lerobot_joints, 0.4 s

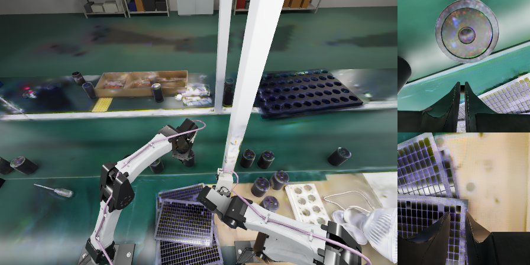R joints 58 65 38 -36 29 59, 177 -132 81, 62 7 -78, -9 -98 -16, 17. L joints -40 129 122 -64 -7 -16, 374 8 108, 32 -11 -94, -38 -92 -2, 5. Camera -56 -66 852, 62 0 -78, -2 -100 -1
{"right_j1.pos": 57.7, "right_j2.pos": 65.0, "right_j3.pos": 38.1, "right_j4.pos": -36.5, "right_j5.pos": 29.0, "right_j6.pos": 59.5, "right_grip.pos": 20, "left_j1.pos": -40.0, "left_j2.pos": 128.9, "left_j3.pos": 121.7, "left_j4.pos": -64.5, "left_j5.pos": -6.8, "left_j6.pos": -16.4, "left_grip.pos": 6}

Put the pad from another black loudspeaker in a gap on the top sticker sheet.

{"right_j1.pos": 20.7, "right_j2.pos": 41.9, "right_j3.pos": 32.6, "right_j4.pos": -32.5, "right_j5.pos": 11.7, "right_j6.pos": 29.5, "right_grip.pos": 19, "left_j1.pos": -52.4, "left_j2.pos": 110.2, "left_j3.pos": 92.4, "left_j4.pos": -53.2, "left_j5.pos": -13.0, "left_j6.pos": -37.2, "left_grip.pos": 2}
